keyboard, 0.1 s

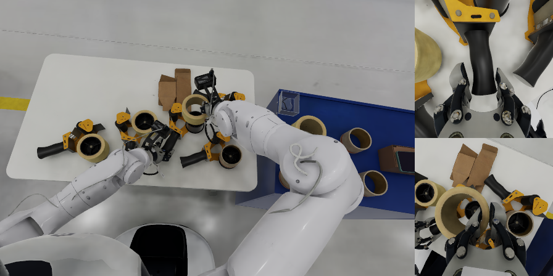R 59 765 416, -29 75 60, 91 3 41, 16. L -92 896 274, 44 76 48, 82 -12 -57, 54. Camera 934, 7 94 34, 100 -8 0

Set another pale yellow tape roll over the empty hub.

R> f4 x16 L> x41
